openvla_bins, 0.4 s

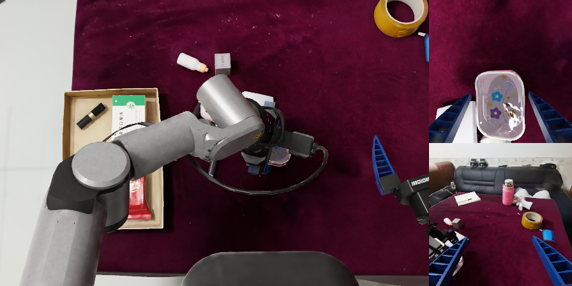R 335 -11 932, -26 -85 46, 96 -26 7, 102. L 123 6 1151, 35 21 91, -24 96 -13, 88. Camera 1151, 0 -23 -97

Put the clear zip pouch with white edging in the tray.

128 128 128 128 128 128 255 128 128 129 126 131 128 220
